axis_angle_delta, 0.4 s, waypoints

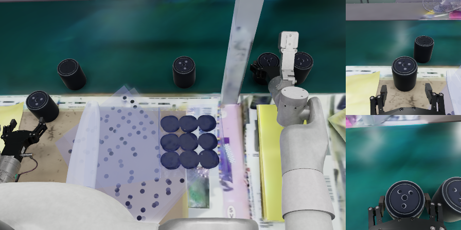R 569 -434 71, 86 0 -51, 0 -100 0, 70. L 357 239 113, 93 6 -36, 7 -100 0, 70. Camera -4 -201 853, 46 6 -89, 2 -100 -5

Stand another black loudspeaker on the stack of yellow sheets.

right position: -5.7 -0.6 3.8; rotation: -0.06 -0.25 0.97 1.4; gripper: 7.1
left position: 0.0 0.0 0.0; rotation: 0.06 0.71 0.70 0.2; gripper: 7.1
